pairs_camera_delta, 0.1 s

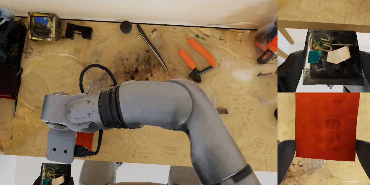R -130 56 642, -1 20 98, -99 -17 2, 76. L -194 206 688, 6 -76 65, 100 3 -6, 70. Camera 699, -1 -7 -100

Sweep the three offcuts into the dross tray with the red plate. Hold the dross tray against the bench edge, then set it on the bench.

R: position x=+15 y=+2 z=+5 rotation rx=-3.5 ry=-0.4 rz=+0.5 grip=-41 | L: position x=+0 y=+3 z=-14 rotation rx=+0.2 ry=-0.2 rz=+0.3 grip=-41
